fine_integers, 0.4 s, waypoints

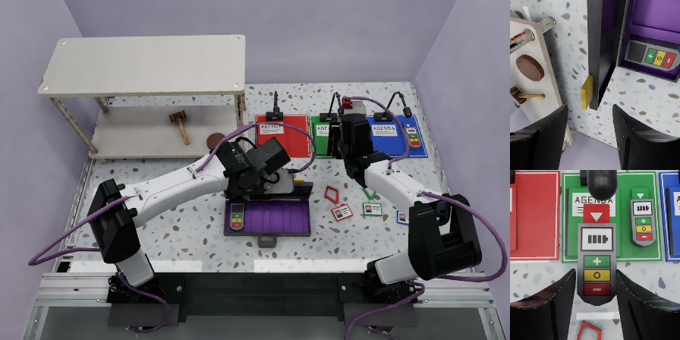R 393 -234 124, 83 -2 -56, -2 -100 0, 40. L 244 59 167, 42 -3 -91, -91 -2 -41, 50. Camera -176 -5 964, 49 2 -87, 0 -100 -2
39255,-23425,12378,27636,-319,14744,3994,24366,5896,16681,-20119,19872,-4729,4984

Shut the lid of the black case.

39231,-23432,12357,27643,-317,14725,0,20160,6795,13333,-18838,19033,-5332,5016
